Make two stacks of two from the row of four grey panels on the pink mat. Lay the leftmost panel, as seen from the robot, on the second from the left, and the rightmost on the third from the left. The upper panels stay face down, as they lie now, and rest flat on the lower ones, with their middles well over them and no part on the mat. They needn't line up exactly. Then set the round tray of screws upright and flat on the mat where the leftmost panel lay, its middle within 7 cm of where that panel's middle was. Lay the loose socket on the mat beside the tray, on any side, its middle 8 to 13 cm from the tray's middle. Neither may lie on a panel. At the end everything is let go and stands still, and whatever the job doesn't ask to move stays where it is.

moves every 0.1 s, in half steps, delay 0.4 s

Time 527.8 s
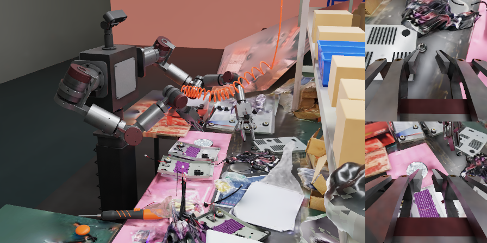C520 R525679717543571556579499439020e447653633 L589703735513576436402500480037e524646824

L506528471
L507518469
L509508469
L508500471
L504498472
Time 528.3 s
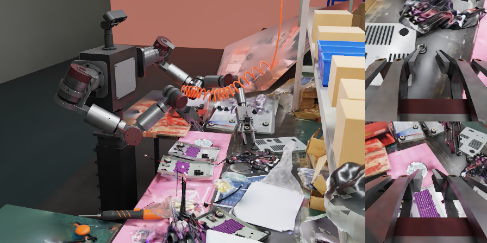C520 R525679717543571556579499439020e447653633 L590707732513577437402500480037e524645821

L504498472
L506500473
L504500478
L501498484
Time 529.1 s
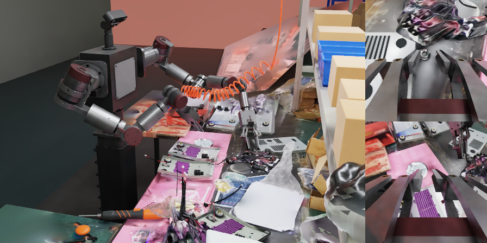C520 R525679717543571556579499439020e447653633 L593709722513576437402500479037e526641810

L501500496
L502502492
L501502490
L501500490
L500500494502500501462
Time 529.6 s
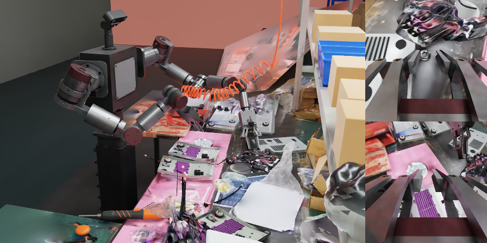C520 R525679717543571556579499439020e447653633 L593709721513577437402500479038e526640809

L499500498502500501462
L501498498500500500473
L500500500500500500473
L500500500500500500473
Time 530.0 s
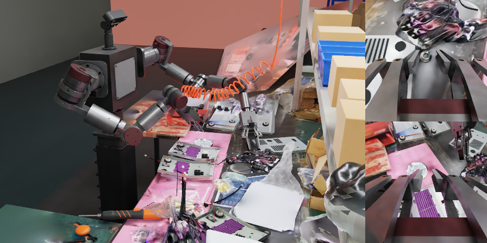C520 R525679717543571556579499439020e447653633 L594709719514577437402501479033e527639807

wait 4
L498494501
L497488503
L490476514500502500490
L479462521500504500490
L459462540500508500490
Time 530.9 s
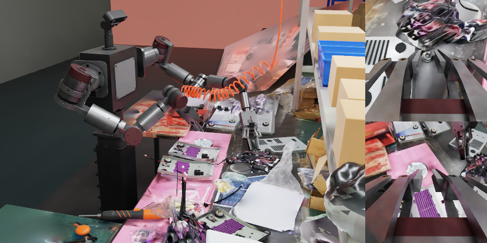C520 R525679717543571556579499439020e447653633 L594708719514577437402501480028e527639807

L442464556500510500490
L426482577502512501490
L413494587500514500490
L405506593500514500490
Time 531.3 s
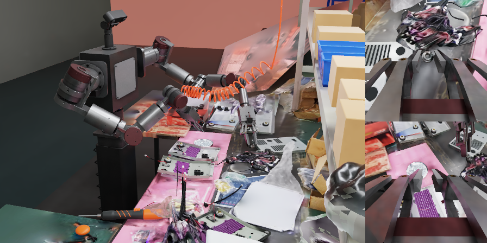C520 R525679717543571556579499439020e447653633 L589701720512576436401501483028e526641813

L402512595502514501490
L405516591501512502490
L409518586501512502490
L420528575501512502490
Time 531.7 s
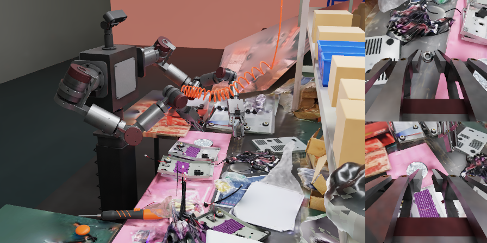C520 R525679717543571556579499439020e447653633 L573696735506576435400501493028e521649830

L434536564501510502490
L454536543
L469540529502504501490
L483528516
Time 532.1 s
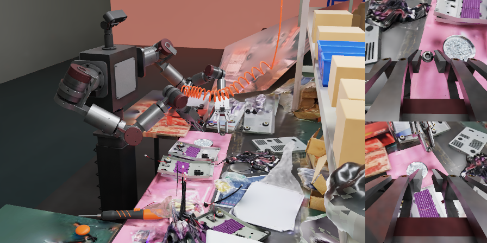C520 R525679717543571556579499439020e447653633 L553698752499576435400501503028e510654849

L491520508
L498512501
L500506500
hold
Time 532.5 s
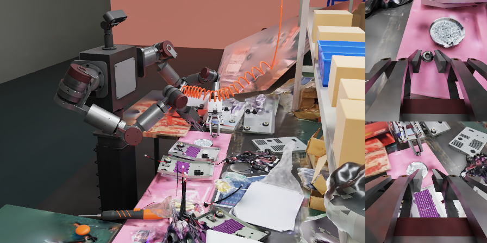C520 R525679717543571556579499439020e447653633 L544706761495576436400500508028e502656857

hold
hold
hold
L500500500500500500518
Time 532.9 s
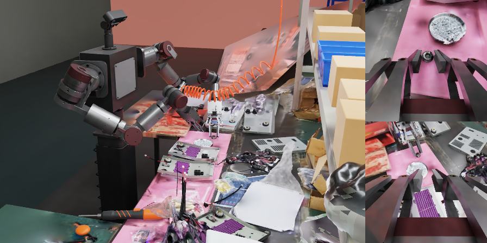C520 R525679717543571556579499439020e447653633 L544708762495577436400500508028e501656858

L500500500500500500518
L500500500500500500515
hold
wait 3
L500494506
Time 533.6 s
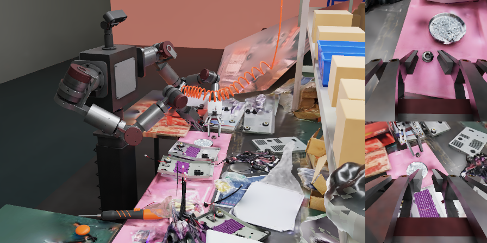C520 R525679717543571556579499439020e447653633 L544708762495577436400500508044e501656858

L501486511
L503464526
L504442538
L506428552
L508420560
L509436548
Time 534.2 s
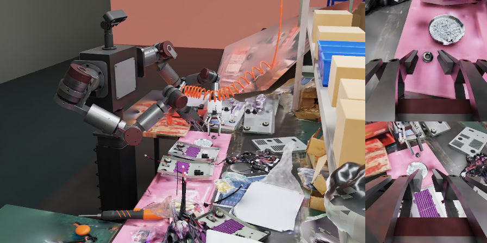C520 R525679717543571556579499439020e447653633 L544705763495576435400500508044e501655859

L507458533
L502480515
L501496504
hold
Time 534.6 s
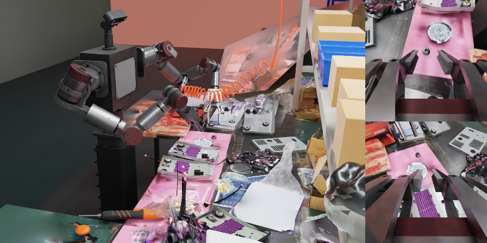C520 R525679717543571556579499439020e447653633 L544693773494576436400500508044e503650865

hold
hold
hold
hold
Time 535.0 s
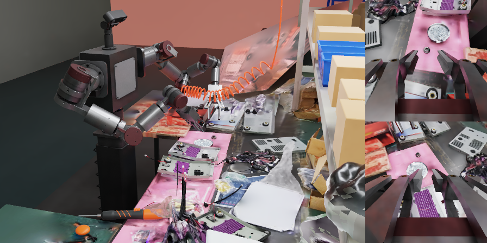C520 R525679717543571556579499439020e447653633 L545687777495576436400500508044e504647868

hold
hold
hold
hold
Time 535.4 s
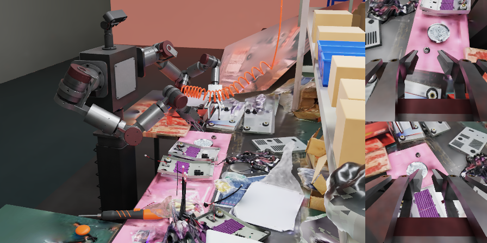C520 R525679717543571556579499439020e447653633 L545687777495576436400500508044e504647868

hold
hold
hold
hold
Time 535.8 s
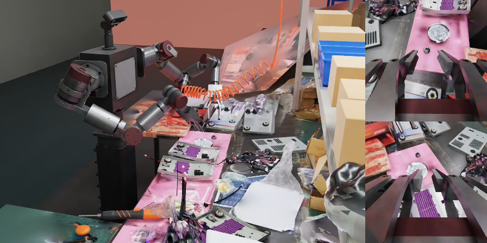C520 R525679717543571556579499439020e447653633 L545687777495576436400500508044e504647868

done
